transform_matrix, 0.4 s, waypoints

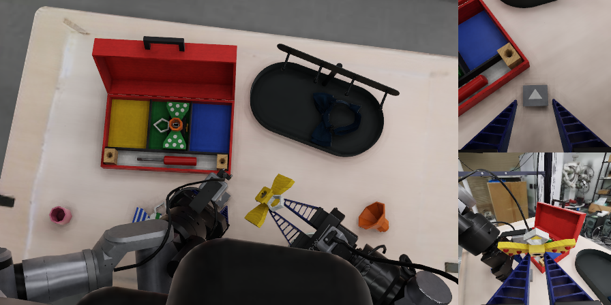R 240 -60 210, 50 86 -8, 86 -50 0, 22. L 253 57 26, 50 -29 -82, -50 -86 0, 56. Camera 137 10 1222, 18 2 -98, 14 -99 0
right matrix: 0.042 0.864 0.501 0.240 0.073 -0.503 0.861 -0.060 0.996 0.000 -0.084 0.210; gripper: 0.022
left matrix: 0.705 -0.504 0.499 0.253 -0.414 -0.864 -0.287 0.057 0.575 -0.004 -0.818 0.026; gripper: 0.056

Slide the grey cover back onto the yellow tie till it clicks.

right matrix: 0.042 0.865 0.501 0.240 0.072 -0.503 0.862 -0.060 0.996 0.000 -0.084 0.211; gripper: 0.000
left matrix: 0.708 -0.500 0.500 0.261 -0.407 -0.866 -0.290 0.052 0.578 0.002 -0.816 0.016
